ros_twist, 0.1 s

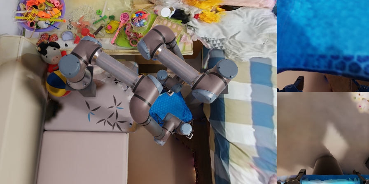R 12 -147 222, -28 -10 -96, 34 -94 0, 88. L -264 -259 229, 7 3 -100, 46 -89 1, 87. Camera -435 43 2004, 26 1 -97, 2 -100 0

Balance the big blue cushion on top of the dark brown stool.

right_twist: {linear: {x: 0.001, y: 0.001, z: -0.009}, angular: {x: 0.00, y: 0.00, z: 0.00}}
right_gripper: {position: 0.088}
left_twist: {linear: {x: 0.001, y: -0.002, z: -0.009}, angular: {x: 0.00, y: 0.00, z: 0.00}}
left_gripper: {position: 0.087}
